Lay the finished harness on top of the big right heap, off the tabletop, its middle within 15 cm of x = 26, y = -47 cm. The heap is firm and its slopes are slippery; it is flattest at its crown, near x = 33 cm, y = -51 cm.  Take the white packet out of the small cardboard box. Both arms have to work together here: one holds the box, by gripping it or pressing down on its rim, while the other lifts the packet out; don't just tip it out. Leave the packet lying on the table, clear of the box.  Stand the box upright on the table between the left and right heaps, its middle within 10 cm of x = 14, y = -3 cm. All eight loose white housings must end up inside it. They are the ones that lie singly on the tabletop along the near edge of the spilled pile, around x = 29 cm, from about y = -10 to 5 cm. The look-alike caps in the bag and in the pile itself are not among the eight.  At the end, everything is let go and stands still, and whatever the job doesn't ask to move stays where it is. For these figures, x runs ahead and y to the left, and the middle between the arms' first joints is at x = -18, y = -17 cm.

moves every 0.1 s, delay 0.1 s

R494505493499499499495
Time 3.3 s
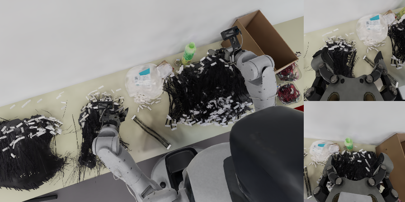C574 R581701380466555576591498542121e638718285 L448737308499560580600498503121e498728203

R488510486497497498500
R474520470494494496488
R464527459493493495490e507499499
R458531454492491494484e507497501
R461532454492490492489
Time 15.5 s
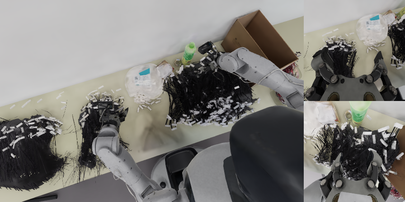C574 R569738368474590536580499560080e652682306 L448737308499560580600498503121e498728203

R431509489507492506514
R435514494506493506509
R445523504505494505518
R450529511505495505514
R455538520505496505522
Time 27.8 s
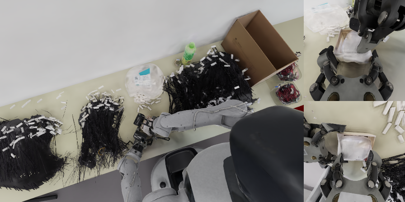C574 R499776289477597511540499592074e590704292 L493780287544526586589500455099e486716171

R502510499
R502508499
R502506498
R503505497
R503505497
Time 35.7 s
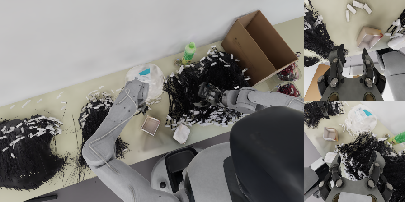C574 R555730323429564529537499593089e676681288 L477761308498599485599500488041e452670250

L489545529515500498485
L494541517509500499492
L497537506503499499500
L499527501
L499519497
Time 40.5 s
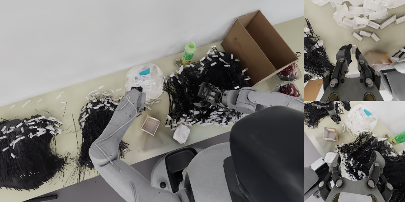C574 R555730323429564529537499593089e676681288 L478776310499600500600501497009e453679246

L531470469500483499500
L536484463500483499500
L538495461501482499500e494518478
L532510466500486498500e500525482
L525519475500490498500
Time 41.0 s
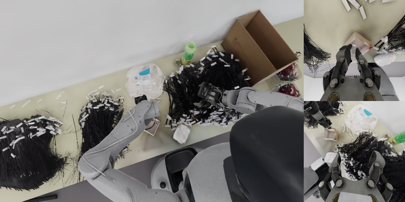C574 R555730323429564529537499593089e676681288 L494769293500600501596500529009e447680237

L512528486499495499500
L504533493
L502527497
L502519497
L501509500
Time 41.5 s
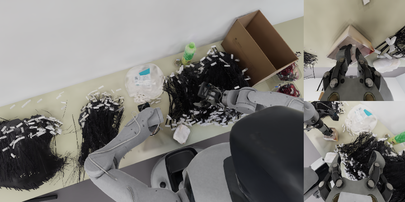C574 R555730323429564529537499593089e676681288 L497782290501600500594499533009e449686236

L501503500
hold
hold
L500492501501500500508
L500483500500499500508
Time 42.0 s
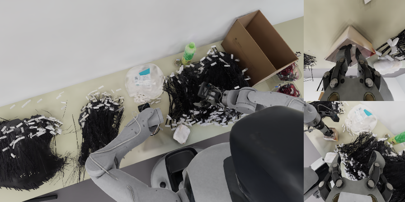C574 R555730323429564529537499593089e676681288 L498782289501600500594499533010e450683238

L499469507500497500505
L497460514500494501500
L489467535501487503500e508439539
L486478551502480503500e518460537
L486498554502478503500
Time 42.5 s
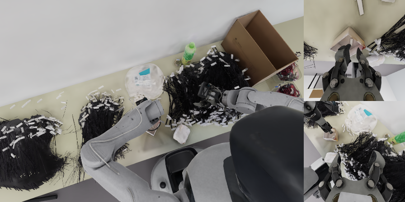C574 R555730323429564529537499593089e676681288 L497768300502600500586499551015e452669249

L489513550501478502500
L494527534499482500500
L497534522499487500500
L499528508499494500500
L501516501e510499509
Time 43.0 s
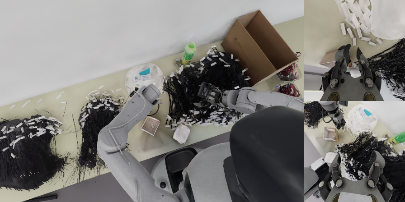C574 R555730323429564529537499593089e676681288 L494780316500600500569500572015e462671259

L500506500e506493507
L497501501
hold
hold
hold
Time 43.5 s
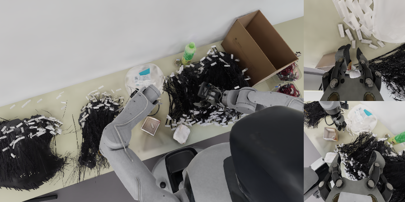C574 R555730323429564529537499593089e676681288 L494781316500600500569500572015e464672261

hold
L500503500
L500507499501499500500
L500509498
L501510497e507496506
L500509499e509494509
L497508500
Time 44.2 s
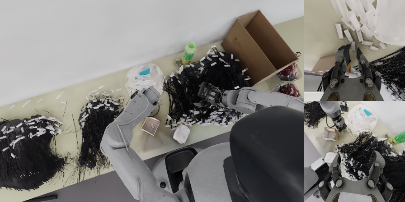C574 R555730323429564529537499593089e676681288 L494785316501600501568499573015e465672262

L499505500
L501504499
L501502499499500500491e506494506
L500501499499500500491e507491507
L498499501
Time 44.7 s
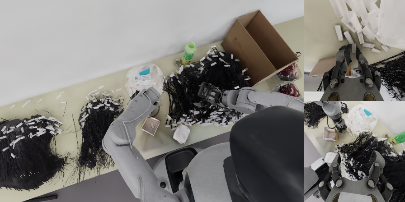C574 R555730323429564529537499593089e676681288 L494787316500600500568499573009e468671264

hold
hold
hold
hold
hold
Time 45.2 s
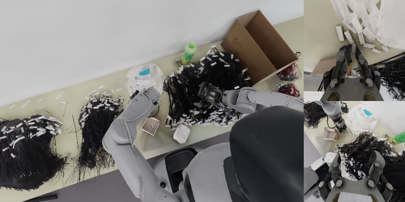C574 R555730323429564529537499593089e676681288 L494787316500600500568500573009e468670264

hold
hold
hold
L500489498500499500500
L500478497
L499461491501489500500
